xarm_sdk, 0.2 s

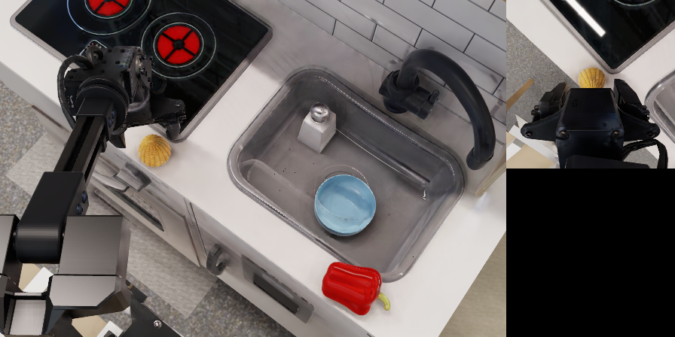R 231 175 64, 1 1 -100, 74 -68 0, 53. Camera 70 -106 763, 27 21 -94, 61 -79 0
arm.set_servo_cartesian([231.5, 175.1, 64.1, -179.9, -1.0, 47.5])
arm.set_gripper_position(850)

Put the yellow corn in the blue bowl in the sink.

arm.set_servo_cartesian([232.0, 173.7, 57.4, -179.8, -0.3, 47.7])
